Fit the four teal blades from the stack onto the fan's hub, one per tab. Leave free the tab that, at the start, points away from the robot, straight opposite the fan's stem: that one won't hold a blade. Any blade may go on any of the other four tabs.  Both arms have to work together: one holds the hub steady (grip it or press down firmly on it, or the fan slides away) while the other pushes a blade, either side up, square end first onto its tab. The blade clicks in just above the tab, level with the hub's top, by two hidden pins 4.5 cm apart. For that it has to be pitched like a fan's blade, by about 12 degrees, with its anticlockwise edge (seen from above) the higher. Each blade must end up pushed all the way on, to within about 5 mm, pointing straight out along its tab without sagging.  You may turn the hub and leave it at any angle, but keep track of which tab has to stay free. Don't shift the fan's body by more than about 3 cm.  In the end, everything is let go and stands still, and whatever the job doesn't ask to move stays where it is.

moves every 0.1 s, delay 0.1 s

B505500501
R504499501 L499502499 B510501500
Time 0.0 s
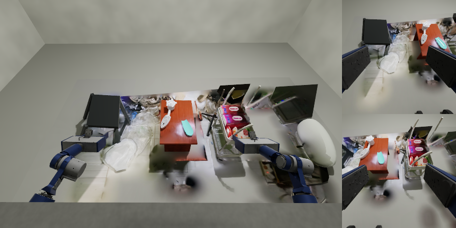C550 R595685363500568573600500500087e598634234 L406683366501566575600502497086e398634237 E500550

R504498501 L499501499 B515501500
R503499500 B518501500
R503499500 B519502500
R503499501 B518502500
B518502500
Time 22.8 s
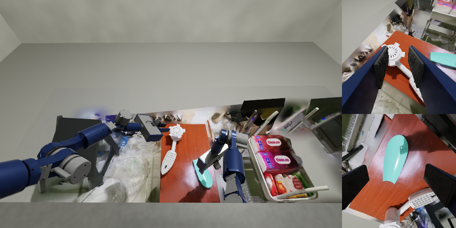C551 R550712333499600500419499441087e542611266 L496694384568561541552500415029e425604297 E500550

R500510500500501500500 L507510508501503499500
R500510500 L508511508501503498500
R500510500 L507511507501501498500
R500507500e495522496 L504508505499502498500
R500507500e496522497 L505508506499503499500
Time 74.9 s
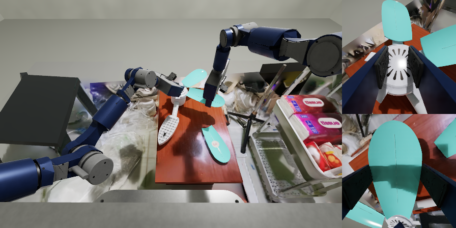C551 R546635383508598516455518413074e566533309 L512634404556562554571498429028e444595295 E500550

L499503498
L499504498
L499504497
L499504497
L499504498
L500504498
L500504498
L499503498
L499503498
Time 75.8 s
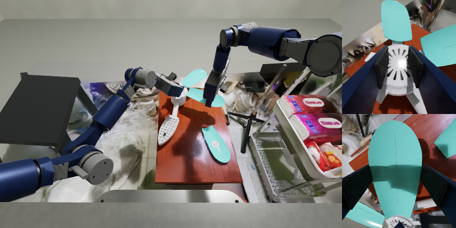C551 R546635383508598516455518413074e566533309 L512635404556562554571498429028e444595295 E500550

L499504498
R501499503500497500500 L499504497
R501499506500495499500 L499505497
R501499506500495499500 L499506497
R501499505499496499500 L500505497499502501500
R499499505499496500500 L500505497499503501500
R498499505500497500500 L500504497500504502500
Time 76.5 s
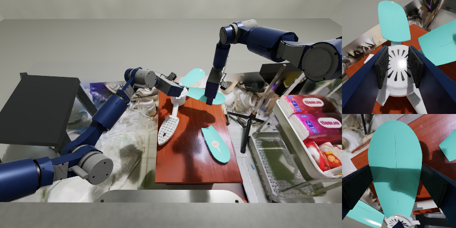C551 R547634386508598516463518409074e567537310 L512634404556562554570499429028e444595295 E500550

R499500502 L500504497500503501500
R498500502500499500500 L500505497499502501500
R497499503 L500505497499503501500
R496500503500498500500 L500504497499503501500
R497500503 L500504497
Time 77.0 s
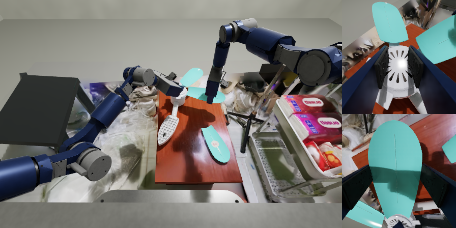C551 R547634388509598516466518408074e567540311 L512634404558562552567500426028e443594296 E500550

R497500502 L500505497
R498500500 L499505497
R499500499 L499504497
R499500498500502501500 L499505497499499501500
R500501497500503501500 L498505497
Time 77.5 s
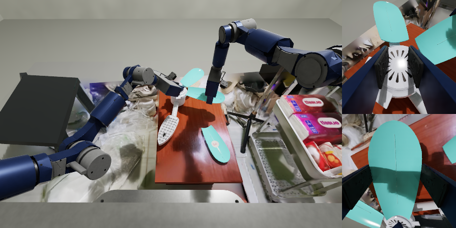C551 R547634388508598516467518407074e567541311 L512634404558563552567499426028e443594296 E500550

R500501496501503501500 L499505497499498501500
R500500496 L499505497
R501500497500502500500 L499504497500498501500
R501501497500503500500 L498504498
L499505498
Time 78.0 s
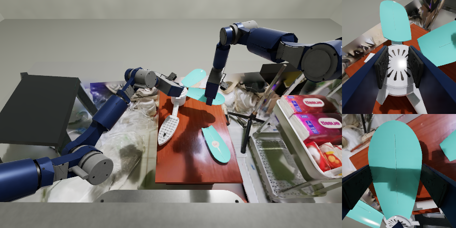C551 R547635386508598516462518409074e567537310 L512634404556562554571498429028e444595295 E500550

L499505498
L499504498
L499504498
L498504498
L499504498
L499505497
L499504498
L499505498
L499504498
L499504498
L499505498
L499504498
R502498502500498500500 L498505497
R503497504500496500500 L498506497
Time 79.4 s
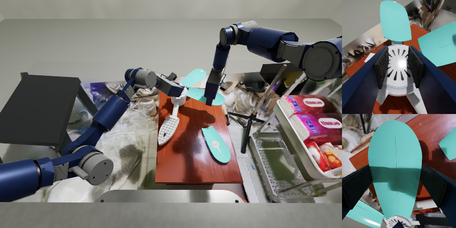C551 R547635385508598516462518409074e567536310 L512634404556562555571498429028e444595294 E500550

R503498503500497500500 L499506497
R500499503500498500500 L499505497
R498499503 L500505497499502501500
R497500503500499499500 L500505497499503501500
R496500503 L499505497
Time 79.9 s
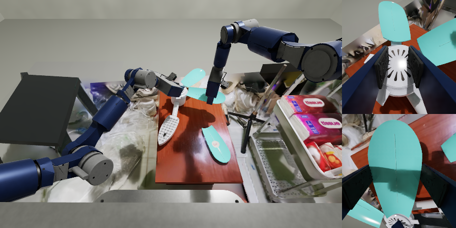C551 R547634387508598516466518408074e567538310 L512634404557562554570499429028e444596294 E500550

R497500503500499500500 L499506497
R497500502 L500505497
R497500501 L500505497
R498500501 L499505496
R499500500 L499505497
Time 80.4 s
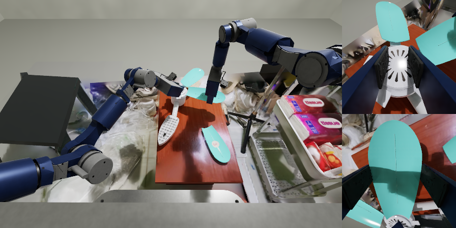C551 R547634388509598516468518407074e567541311 L512634404557562554570499428028e444595295 E500550

R500501498500501501500 L499506497
R501501498 L498505497
R502500497500502501500 L498505497499499501500
R503500497 L498505497
R503501497 L498506497
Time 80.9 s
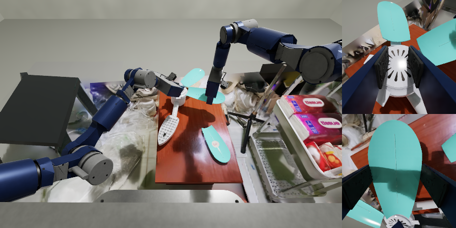C551 R547634387508598516465518408074e567538310 L512634404556562555570498429028e444596294 E500550

R502501497500501500500 L498505498
R502500498 L499505497
R501500499 L499505497
L499505497
L499505497
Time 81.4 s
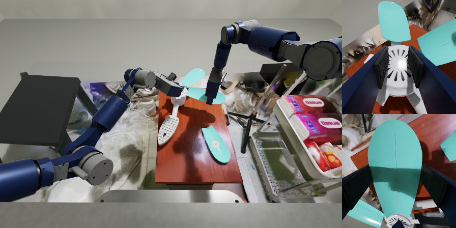C551 R547634386507598517464518409074e567536310 L512634404556562555570498429028e444595294 E500550

L499505497
L498506497
L498506497
L499505497
L499505497
L499505497
L499505497
L499505497
L499505497
R500501500500500500513 L500501499
R500501500500500500513 L501497500
R500494499 L501495500
R500488498 L502494501
R500487498 L502493501
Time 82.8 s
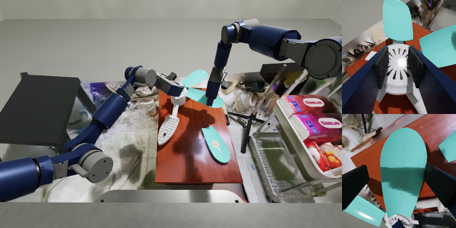C551 R547633386507598517464518409086e567535309 L511635404555564553570498429028e444594295 E500550

R500491498 L501494501
R501493498 L499497501501499501500
R502493498 L497498500502499502500
R502493498 L496499499503500502500
R503494498 L496499499502500502500
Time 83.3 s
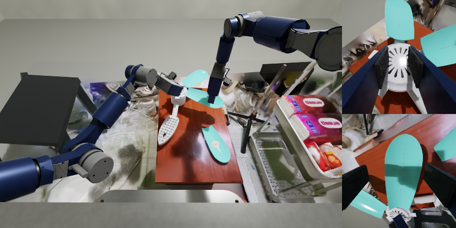C551 R548628384508598516464518408086e567530308 L510634403553565554570501429028e445594295 E500550

R503495499 L497499499502500502500
R502495499 L498499500
R501495499 L498500499501500501500
R501496499 L497499500502500502500
R502497498 L498499500
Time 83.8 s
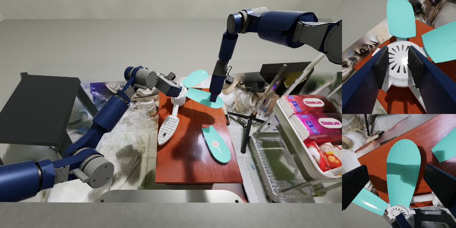C551 R549625383508598516464518408086e568526307 L508634403551565556570505429028e445597293 E500550

R501497499 L499499500
R501496499 L498499500501500501500
R502496499 L498499499502500501500
R501496499 L498499499502500501500
R501497499
